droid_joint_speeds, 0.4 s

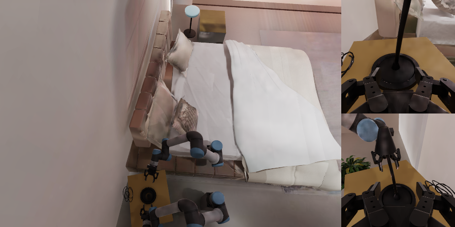R joints -176 -55 100 -163 -29 -59, 641 141 568, 17 89 -43, 98 -18 0, 63. L joints -163 -45 86 -108 -153 114, 641 356 457, 9 -90 -42, -99 -10 1, 59. Camera 441 521 2716, 2 -46 -89, -100 -8 1

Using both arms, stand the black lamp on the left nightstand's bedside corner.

[0.00, 0.01, -0.01, 0.00, 0.00, -0.01, 0.26, 0.00, 0.00, 0.01, -0.01, -0.01, 0.00, 0.30]
